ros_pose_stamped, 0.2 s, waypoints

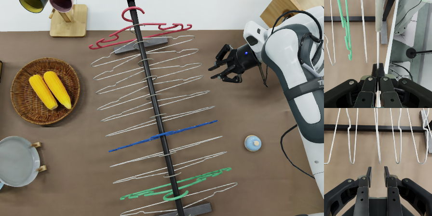R 706 -183 166, -12 62 -77, 98 22 3, 28. L 206 150 304, -3 -40 -92, -98 -17 10, 3. Camera 467 2 874, 16 0 -99, -2 -100 0
right_pose: {position: {x: 0.7064, y: -0.1830, z: 0.1656}, orientation: {x: -0.585, y: -0.738, z: -0.220, w: 0.255}}
right_gripper: {position: 0.0279}
left_pose: {position: {x: 0.2058, y: 0.1501, z: 0.3040}, orientation: {x: 0.755, y: -0.624, z: 0.119, w: 0.164}}
left_gripper: {position: 0.0035}

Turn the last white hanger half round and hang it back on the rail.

right_pose: {position: {x: 0.7082, y: -0.1680, z: 0.1544}, orientation: {x: -0.590, y: -0.731, z: -0.236, w: 0.251}}
right_gripper: {position: 0.0277}
left_pose: {position: {x: 0.2032, y: 0.0787, z: 0.2739}, orientation: {x: 0.766, y: -0.610, z: 0.140, w: 0.147}}
left_gripper: {position: 0.0004}
